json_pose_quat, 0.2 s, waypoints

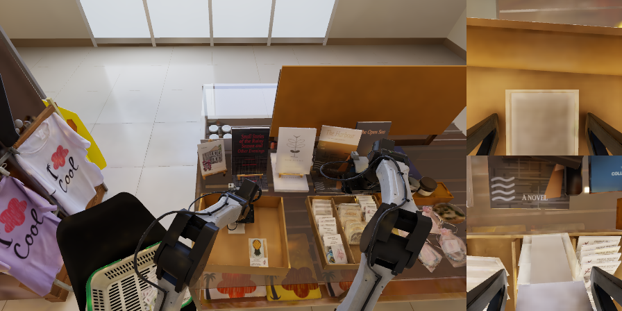R 444 -418 130, 29 -2 -96, -2 -100 1, 72. L 413 10 17, 39 -1 -92, -2 -100 0, 78. Camera -51 53 876, 67 -4 -74, -4 -100 2
{"right": {"position": [0.444, -0.418, 0.130], "rotation": [0.007, 0.989, -0.007, 0.144], "gripper": 0.072}, "left": {"position": [0.413, 0.010, 0.017], "rotation": [0.001, 0.980, -0.010, 0.201], "gripper": 0.078}}

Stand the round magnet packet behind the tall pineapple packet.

{"right": {"position": [0.438, -0.418, 0.099], "rotation": [-0.007, 0.994, -0.022, 0.107]}, "left": {"position": [0.411, 0.008, 0.014], "rotation": [0.004, 0.981, -0.014, 0.193], "gripper": 0.067}}
